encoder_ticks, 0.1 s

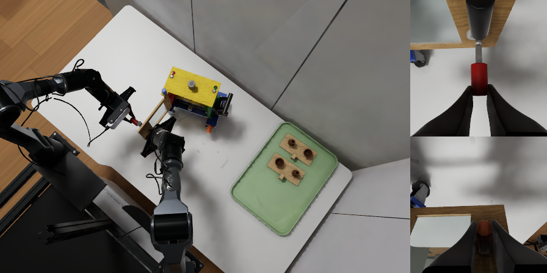R joints 42 114 -77 31 40 110, 274 57 125, 1 50 -86, -100 -3 -2, 17. L joints -8 96 -47 -42 49 108, 264 161 124, 1 -51 -86, -100 -5 2, 17. Camera 204 -239 1191, 16 14 -98, 64 -77 0
2527,3346,1177,2405,2503,3299,17,1961,3138,1513,1574,2602,3275,17

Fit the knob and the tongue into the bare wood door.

2527,3346,1177,2405,2503,3299,0,1962,3136,1514,1574,2596,3275,0
